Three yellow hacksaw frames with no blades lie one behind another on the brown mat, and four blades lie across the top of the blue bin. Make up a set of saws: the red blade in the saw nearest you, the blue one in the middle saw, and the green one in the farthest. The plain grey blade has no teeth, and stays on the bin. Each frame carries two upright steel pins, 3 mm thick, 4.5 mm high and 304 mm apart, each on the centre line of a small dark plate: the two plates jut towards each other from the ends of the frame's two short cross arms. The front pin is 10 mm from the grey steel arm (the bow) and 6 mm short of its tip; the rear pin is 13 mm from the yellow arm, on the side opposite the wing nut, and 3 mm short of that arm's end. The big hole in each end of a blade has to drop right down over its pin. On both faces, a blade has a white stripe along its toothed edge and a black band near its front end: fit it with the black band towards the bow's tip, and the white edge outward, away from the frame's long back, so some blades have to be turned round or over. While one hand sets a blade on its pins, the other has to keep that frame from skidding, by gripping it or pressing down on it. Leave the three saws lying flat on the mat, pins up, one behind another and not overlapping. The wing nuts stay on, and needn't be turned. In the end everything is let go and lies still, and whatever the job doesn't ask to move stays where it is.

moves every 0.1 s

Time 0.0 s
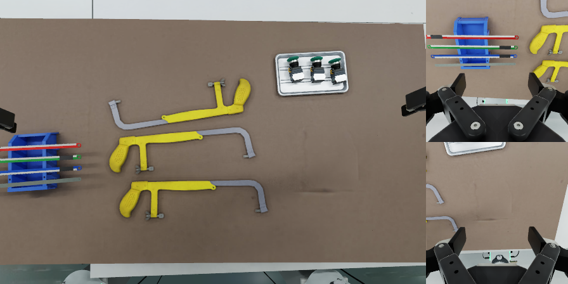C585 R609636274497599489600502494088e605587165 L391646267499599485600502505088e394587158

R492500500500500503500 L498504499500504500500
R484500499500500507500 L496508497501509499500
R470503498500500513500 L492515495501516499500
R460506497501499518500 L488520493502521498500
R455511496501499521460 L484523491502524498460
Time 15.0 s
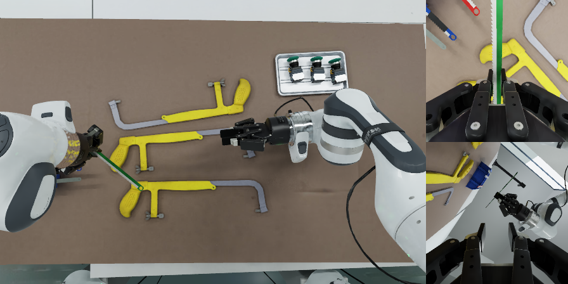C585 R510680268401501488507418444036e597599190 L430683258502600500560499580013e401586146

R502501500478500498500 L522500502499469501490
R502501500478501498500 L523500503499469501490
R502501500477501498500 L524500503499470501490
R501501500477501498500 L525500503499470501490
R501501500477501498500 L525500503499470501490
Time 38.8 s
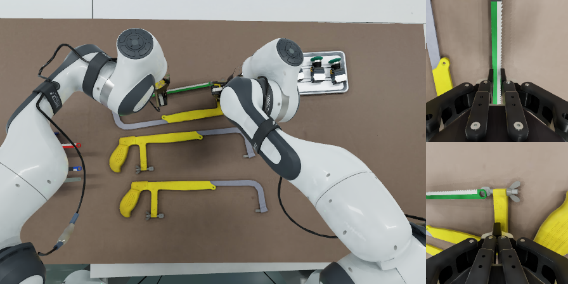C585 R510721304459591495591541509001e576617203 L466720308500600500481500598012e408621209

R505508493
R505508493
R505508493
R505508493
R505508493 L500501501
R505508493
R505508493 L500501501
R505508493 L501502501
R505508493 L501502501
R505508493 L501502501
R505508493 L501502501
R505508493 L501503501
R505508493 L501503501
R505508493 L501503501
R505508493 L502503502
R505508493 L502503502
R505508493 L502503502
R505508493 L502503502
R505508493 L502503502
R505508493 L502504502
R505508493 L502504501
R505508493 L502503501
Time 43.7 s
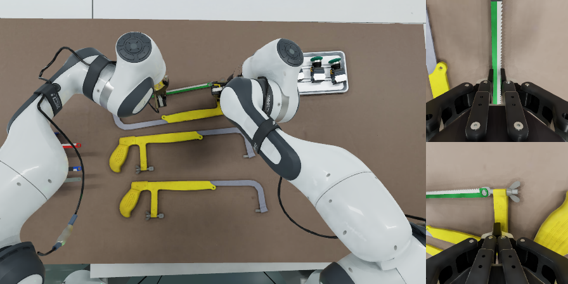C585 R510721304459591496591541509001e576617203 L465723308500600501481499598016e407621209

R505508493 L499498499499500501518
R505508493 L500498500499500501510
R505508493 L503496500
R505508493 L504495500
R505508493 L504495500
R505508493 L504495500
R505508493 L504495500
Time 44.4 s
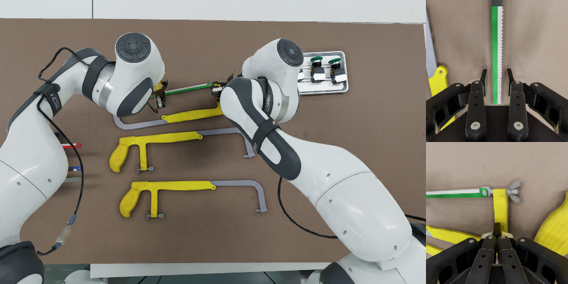C585 R510721304459591496591541509001e576617203 L464724308500600500481500598030e407621209

R505508493 L504495501
R505508493 L504495501
R505498492 L503483501
R505489492 L501472500
R511477483 L486458493
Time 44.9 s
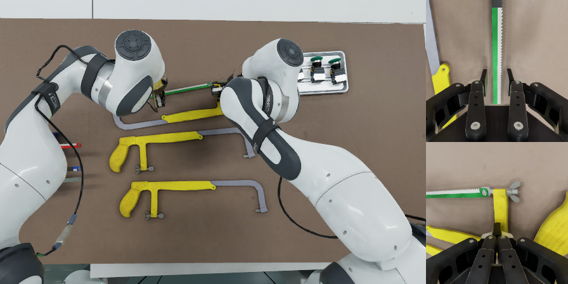C585 R510721304459591496591541509001e576616202 L464720308499600500481499598030e407620207

R516466473 L472449486500502499500
R521463465 L462453479
R524464459 L457461473499503498500
R526470456 L456471469498503498500
R523479464 L471483473498502498500
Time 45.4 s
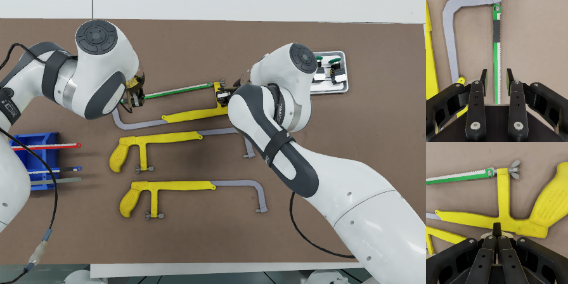C585 R514711296458591495590542509001e579608196 L450704304497600501482498598030e402609199

R523485465 L473487474498502497500
R524487465 L473489474499503497500
R526488462 L468488474499503496500
R522488469 L475490480500502496500
R523488466 L473489480501502497500
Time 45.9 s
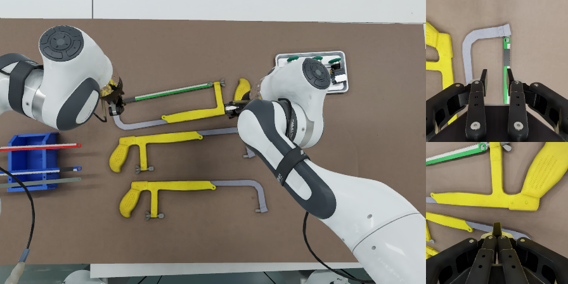C585 R519709287459591495591541509001e583600188 L438700297497600499484501599030e397601191

R524489464 L471490479501502497500
R526490460 L467491476501503497500
R522491467 L475493481502502496500
R523491465 L472494480502502496500
R524492463 L469496479502503497500
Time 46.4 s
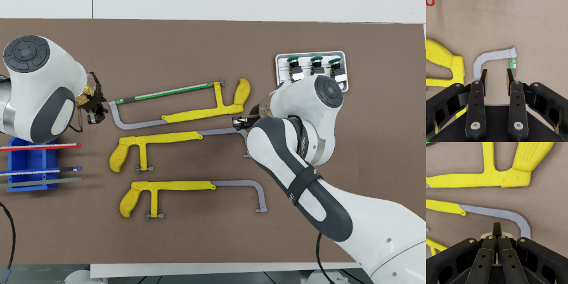C585 R525708277460592495591540510001e587595181 L426697291497600498486501599030e395596182

R526493460 L464497477502503497500
R521493467 L472498483502502497500
R522492465 L470498482502502497500
R522492463 L468498481502502497500
R525493459 L464499479502502497500
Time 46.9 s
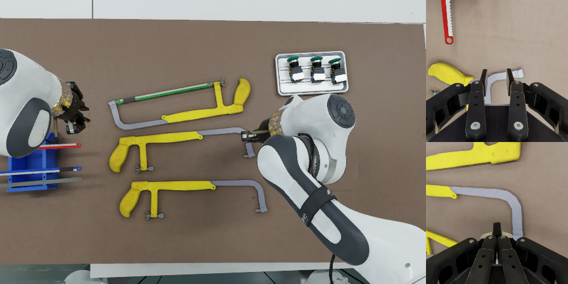C585 R531708268461592494591540510001e591591173 L413697284498600497488502599030e394592175

R521493466 L472498484503502497500
R522492464 L471498483503502497500
R523492462 L469498482503502497500
R525492458 L464498479503502497500
R520492465 L472498484503502497500
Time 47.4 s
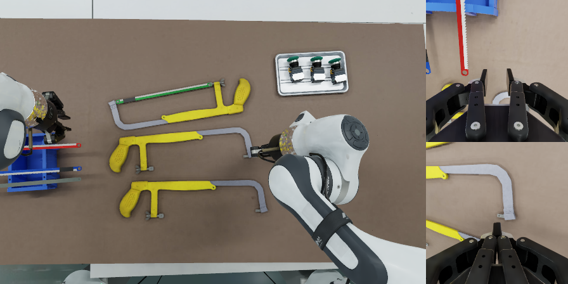C585 R536708258461592494591539510001e595588166 L402697279498600497490503599030e394590169

R521492463 L470498483503502498500
R522492461 L469497483503502498500
R525493457 L464498481503502497500
R521493465 L473498486503502497500
R522493463 L471498485504502497500
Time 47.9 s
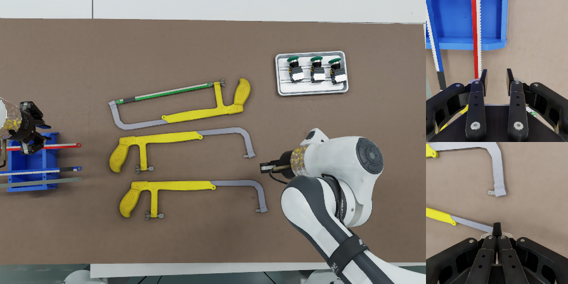C585 R543707247461592494591539510001e600585155 L387697272498600497492503600030e393588162

R523493461502499502500 L470499484504502498500
R524495459 L467500483504502498500
R521495464 L473499485503502498500
R520494466 L476500487503502497500
R518494469 L481500490504502497500
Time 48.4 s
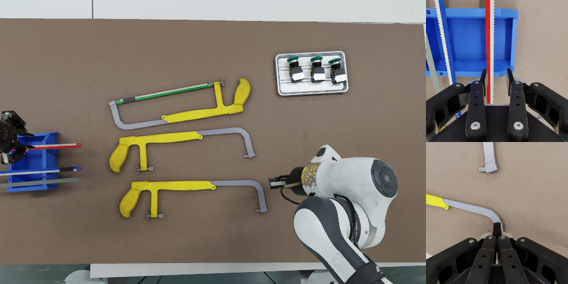C585 R548707237461592494591540510001e605584146 L376698266498600497493503600030e393587158

R517495472 L483501492504502498500
R516496474 L485501493504501498500
R513496480 L491500495504501498500
R512496482 L493499497503501498500
R511496483 L495499498503501498500
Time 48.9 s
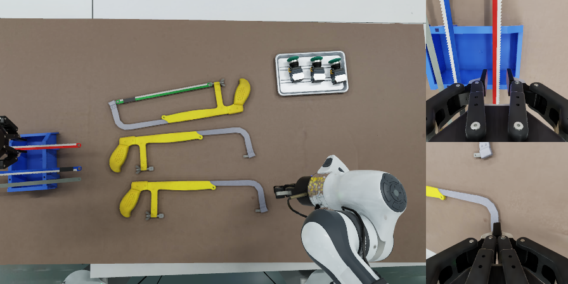C585 R552707231460592495591540510001e608584139 L370699263498600497494503600030e393587157

R511497483 L495500498503501498500
R511497483 L494500498504501498500
R511497485 L495500498504501498500
R510497485 L496501499504501498500
R510497486 L498501500504501498500
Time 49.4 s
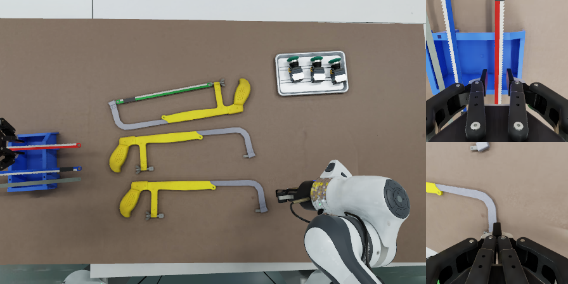C585 R553708228460592495591540510001e609585136 L368700262499600497495503600030e393587156

R509497487 L500500501503501498500
R508497489 L500499501503501498500
R507496491 L501499502503501498500
R507496492 L501499502503501498500
R507496492 L501499502503501498500
R507496492 L501499502503501498500
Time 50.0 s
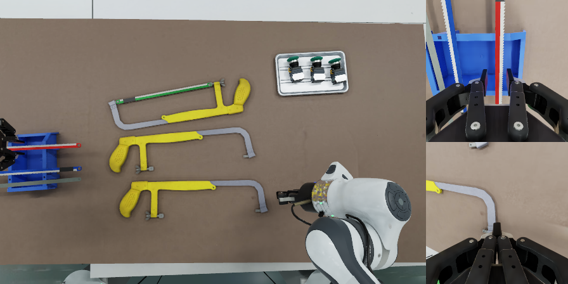C585 R554708227460591495591540510001e609585135 L368700262499600497495503600030e393587156

R507496492 L501499502503501498500
R507496492 L500499501503500498500
R507496492
R506496493 L499498499
R505497494 L500498500
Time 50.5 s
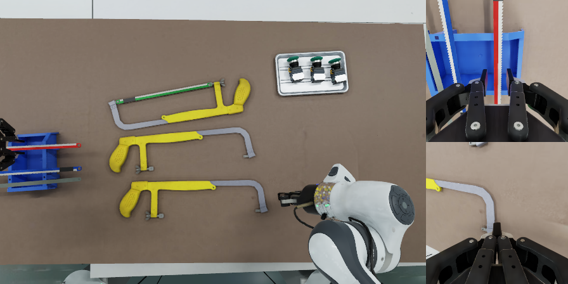C585 R555707226460591495591541510001e610585133 L368700262500600499495501600030e393586156

R503498496 L501498500
R501499498
R501500499
hold
hold
L501504500
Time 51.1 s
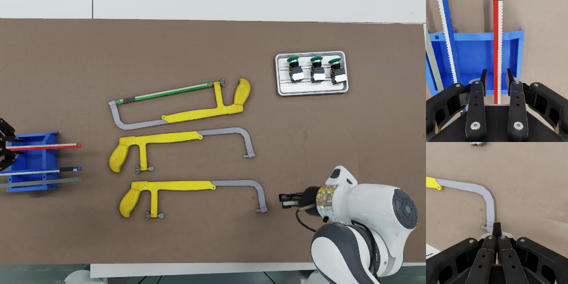C585 R555707225459591496591541511001e611585131 L368700262501600500495500600030e393586156

L500508500
L500512500
L500514501
L500514502
L500514503
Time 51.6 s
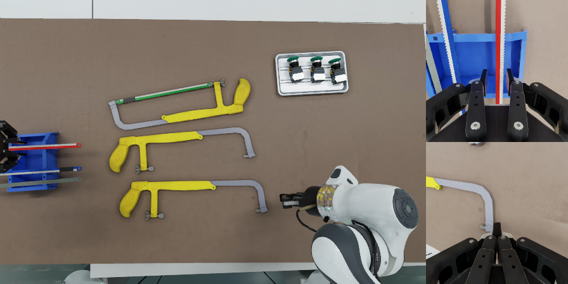C585 R556707225460591496591541511001e611585131 L368702261500600501495499600030e393586156

L500514504
L500515504
L500513505
L500512506
L500510506
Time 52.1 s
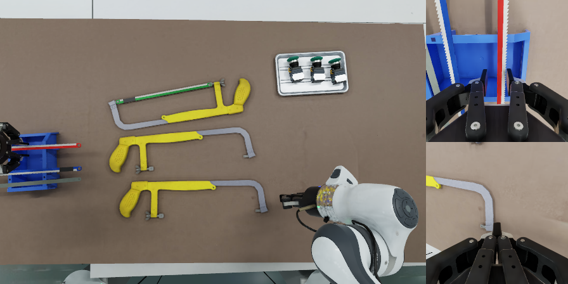C585 R556707225460591496591541511001e611585131 L368705261500600501495499600030e393586156

L500508506
L500507506
L500507506
L500507506
L500507506
L500507506
L500507506
L500506506
L500504505
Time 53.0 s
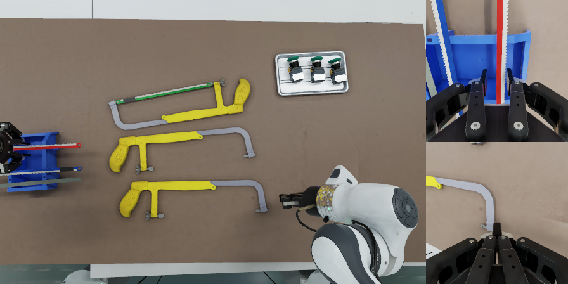C585 R556707225459591496590541512001e612585131 L369707261501600500495500600030e392587157

L500501505
L500498504
L500497503
L500497503
L500497502
L500497502
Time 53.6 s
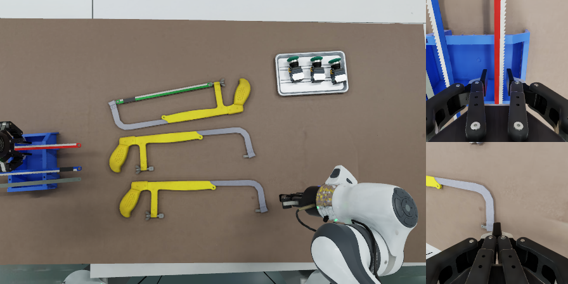C585 R556707225459591495591541511001e611585132 L369708262501600500495500600030e392587159

L500497502
L500497502
L500497502
L500497502
L500498501
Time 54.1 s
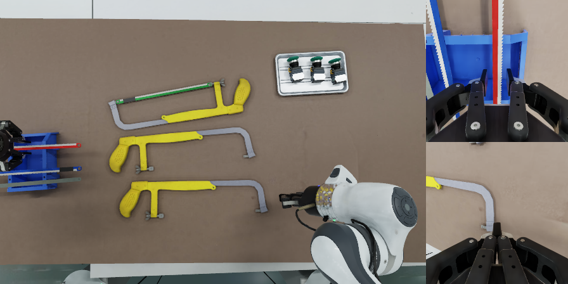C585 R556707225459591495591541511001e611585132 L368707262501600501495499600030e392587159

hold
hold
hold
L500500499499501501470
L500500499499501501470
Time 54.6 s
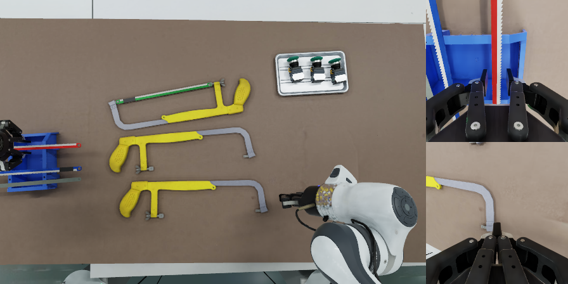C585 R556707225459591495591541511001e611585132 L368707263501600501495499600022e392587159

L500500499499500501471
L500500498499500501486
L500499498499500501488
L500499498499500501488
L500500498499500501488
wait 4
L503488497499501501490
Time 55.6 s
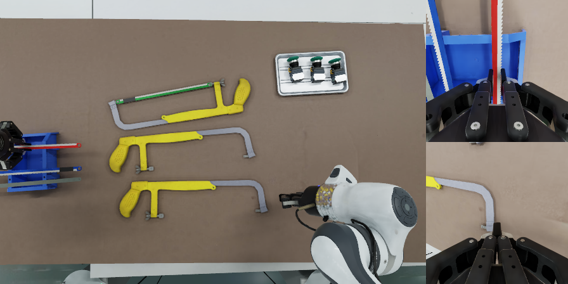C585 R556707225459591495591541511001e611585132 L369707263500600500496500600013e392587158

L506476496499503500490
L517469492500511500490
L525465488501518500490
L533469483501524500490
L536474479501526500490
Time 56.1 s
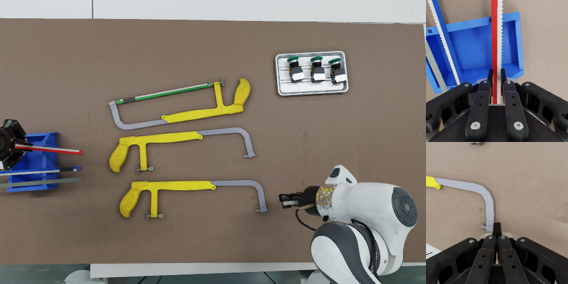C585 R556707225459591495591541511001e611585132 L375699262499600498513502599013e394586155

L537483478502527499490
L537490476502528498490
L537495475501528498490
L537497475501528497490
L537497475501527497490
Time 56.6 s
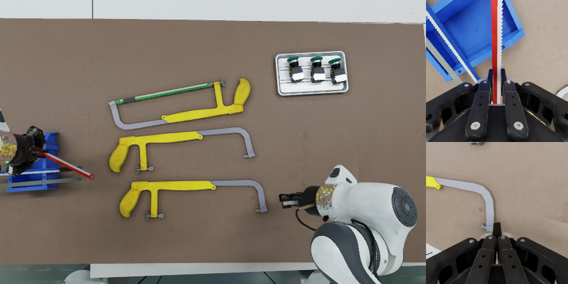C585 R556707225459591495591541511001e611585132 L387696258498600498544503590013e397586148

L537497476501527497490
L537497475501527497490
L538496475502527497490
L538496475502527497490
L537496475502527497490
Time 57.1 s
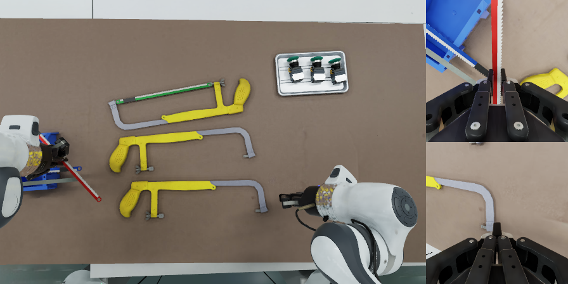C585 R556707225459591495591541511001e611585132 L401696252498600498575503566013e399586143

L536496476501527497490
L536497476501527497490
L536497476501527497490
L536497476501527497490
L536497476501528497490
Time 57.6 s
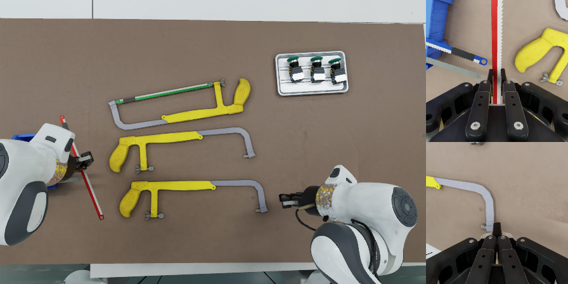C585 R556707225459591495591541511001e611585132 L415696248497600498593504537013e400586139

L535497476501528496490
L535497475501527496490
L534497475501527496490
L535497476501527497490
L535497476501527497490
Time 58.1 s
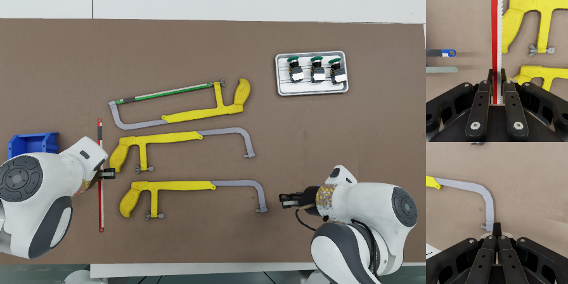C585 R556707225459591495591541511001e611585132 L428696243497600498600503502013e400586136

L535497476500527497490
L535498476500527497490
Re495500498 L535499476500527497490
Re495500498 L535499477500527496490
R500501500 L536500478500527496490
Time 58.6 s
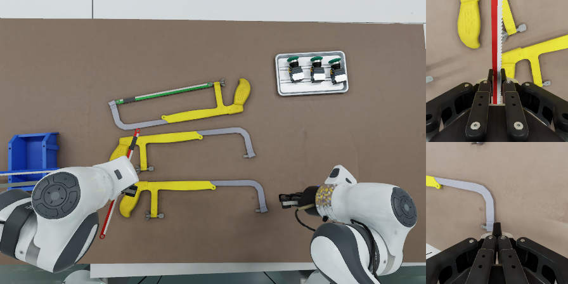C585 R555707225460591495591541512001e611585132 L442697237496600499594503467013e399586135

L536501479500527496490
R500501501 L537503480500528496490
R499502501 L539504481500528496490
R499503500 L540506483500527496490
R498503501 L542508484499527496490
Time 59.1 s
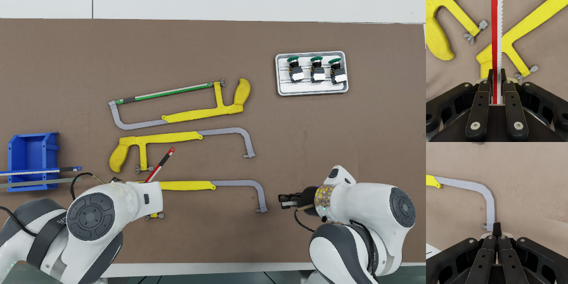C585 R555707225460591495591540512001e611585132 L453697230495600499579503439013e399586135

R497504501 L544510486499527496490
R496505501 L545510487499528496490
R494507501 L546511488499528496490
R493509500 L546512488499528496490
R491511500 L547513488499528497490
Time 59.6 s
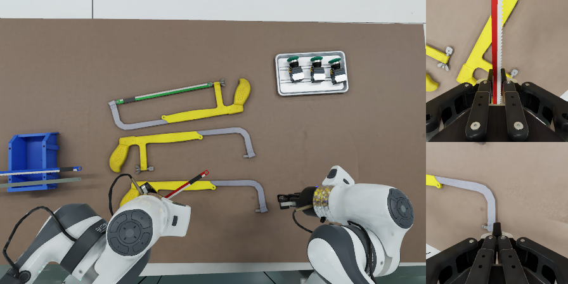C585 R554707225460592496591540513001e611585132 L470701223496600500551501414013e401586139

R490512499 L547514488499528497490
R488513499 L547515488499527498490
R486514499 L547516489500526498490
R488513500 L537513493500520498490
R487514500 L538515493500518498490
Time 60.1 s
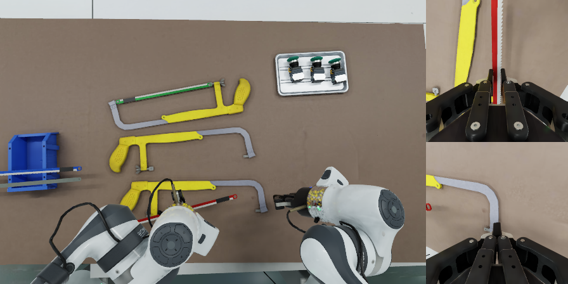C585 R552709225460592496591540512001e610585134 L485706217497600499523500403013e406586147

R486515500 L538516493500517498490
R485516499 L540517492500517498490
R487514500 L532514494500513498490
R487514500 L528515495500509498490
R488514500 L524514498500505498490
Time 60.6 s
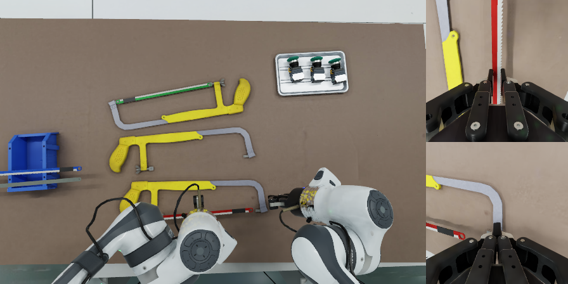C585 R549712224461592496591540512001e608584137 L496710213497600499508499400013e410588155

R487513500 L522514498500503498490
R488513501 L521512498
R491511501 L516509499
R491511502 L512509500
R491511502 L509509501
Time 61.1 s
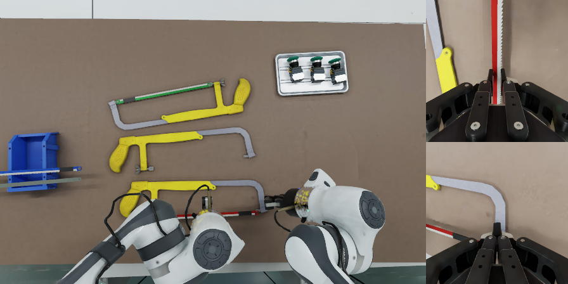C585 R546715223461592496591540511001e607584139 L501715212497600498504498400013e413590160

R490511502 L507509502
R490512502 L507510502
R491511502 L507508502
R492511503 L506508502
R493510503 L505508502
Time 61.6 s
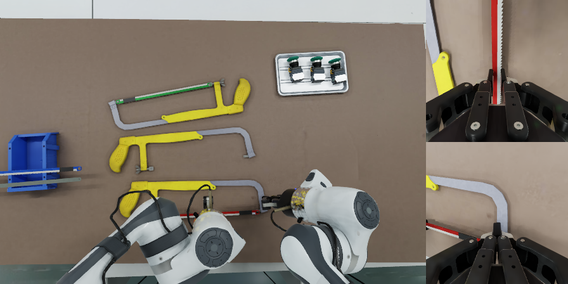C585 R545717223461592496591540510001e606584141 L502718212497600498504498400013e415591162

R494509503 L505506502
R494508504 L504504502
R495506504 L504502502
R495506504 L504501502
R495505504 L504501502
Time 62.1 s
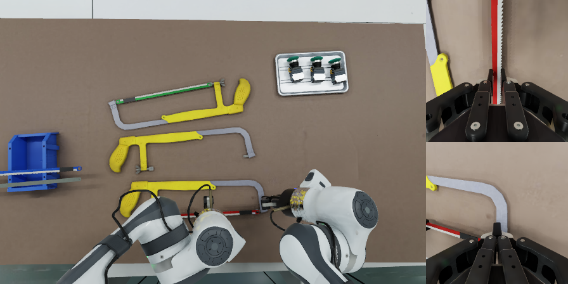C585 R545718223461592496591539510001e605584142 L502719212497600498504498400013e415591163

R495505503 L504500502
R495505503 L503501502
R495505503
R495505503
R495505503
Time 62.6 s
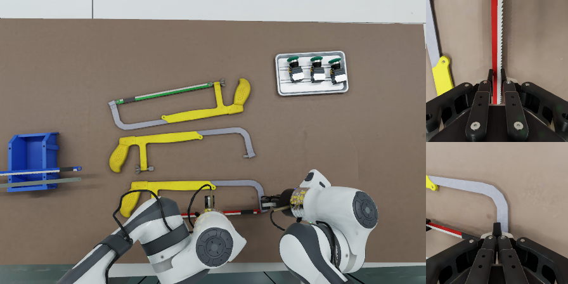C585 R544718223460592496591540511001e605584143 L503719212498600499505499400013e415591163

R496505503
R497505503
R499503503
R500501502
hold
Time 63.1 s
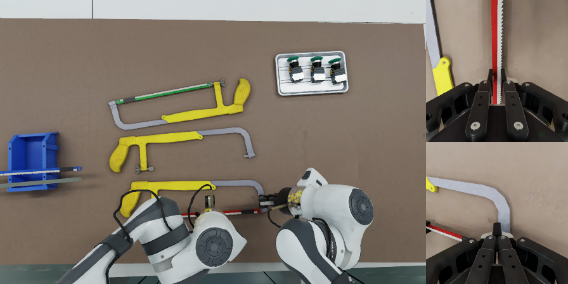C585 R543719224460591495591541511001e604584145 L503719212498600499505499400013e415591163

hold
R501498500
R501498500
R501498500
R501498500
R502498500
R502499500
R502499500
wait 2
R501501499 L499500499
R501503498 L498501499501501499490
R501505498 L498502499
R501507498 L497502499
R502509497 L497501499
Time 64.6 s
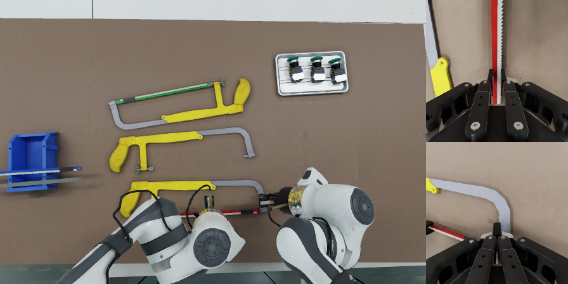C585 R543719224459591496590542511001e603584145 L503721212499600500505500400013e415591164

R503511496 L497500500
R504512495 L498500501
R504512493 L498499501
R504511493
R504509493 L499499500
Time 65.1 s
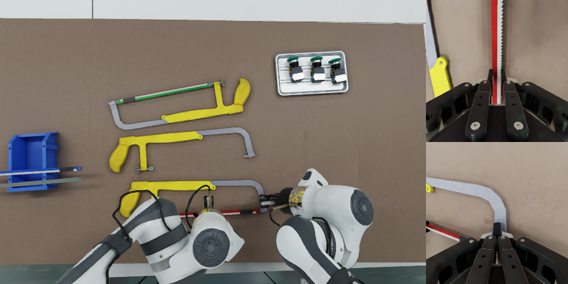C585 R544721223459591496590542511001e603584146 L503721212499600500505500400013e415591163

R502507494
R501506495
R501506495
R501506495
R501506495
R501506495
R501506495
R501505495
R501505495
R501505495
R501505495
R501505495
R501505495
R501505495
R501505495
R501505495
R501505495 L499500500
R501505495
R501505495
R501505495 L499501500
R501505495
R501505495 L500501501
R501505495 L500501501
R501505495 L500501501
R501505495 L500502501
R501505495 L500502501
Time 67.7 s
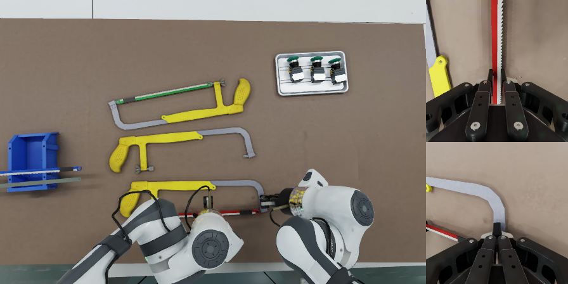C585 R544722223459591496590542511001e603584146 L502721212499600500504500400013e415591163

R501505495 L500502501
R501505495 L500502501
R501505495 L500502501
R501505495 L501502501
R501505495 L501502500
R501505495 L501502500
R501505495 L501503500
R501505495 L501503500
R501505495 L502503500
R501505495 L502503500
R501505495 L502504500
R501505495 L502505500
R501505495 L503506500
R501505495 L504506500
R501505495 L505506500
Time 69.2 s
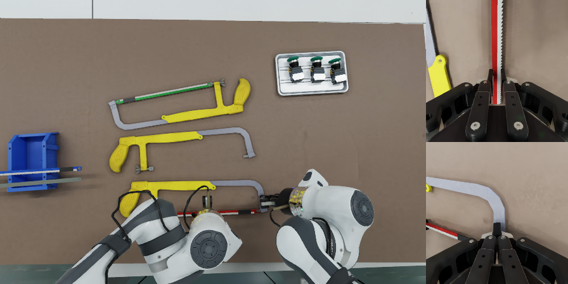C585 R544722223459591496590542511001e603584146 L502722212499600501503501400013e415591163

R501505495 L507507499
R501505495 L507507499
R501505495 L508507499
R501505495 L508506499
R501505495 L508506499
R501505495 L508506499
R501505495 L508506499
R501505495 L508506499
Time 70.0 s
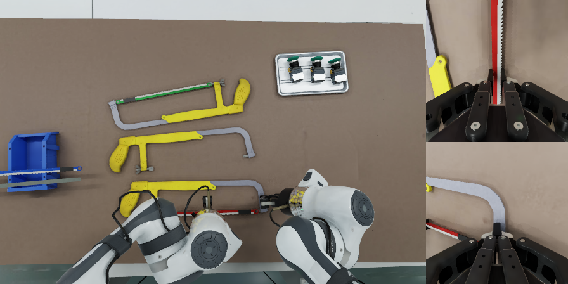C585 R544722223459591496590542511001e603584146 L502722212499600501503501400013e415591163

R501505495 L508506499
R501505495 L507505499
R501505495 L506504499
R501505495 L503501501
R501505495 L500500500
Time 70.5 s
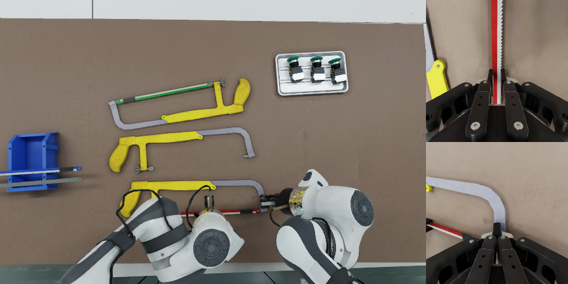C585 R544722223459591496590541511001e603584146 L503723212499600501504501400013e416592165

R501505495
R501505495
R501505495
R501505495 L500499500
R501505495
R501505495
R501505495
R501505495 L500498500500500500518
R501505495 L500499500500500500518
R501505495 L500499500500500500518
R501505495 L500498500500500500510
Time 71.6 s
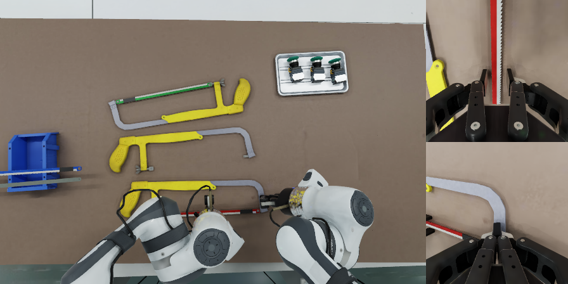C585 R544722223459591496590541511001e603584146 L503724212499600500504500400031e416592165

R501505495 L500497501
R501505495 L500496501
R501505495 L499496501
R501505495 L499496500
R501505495 L499496500
R501505495 L499496500
R501505495 L499496500
R501495495 L497484501
R501486496 L496471501
R501479499 L483463504
R501472502 L469457505
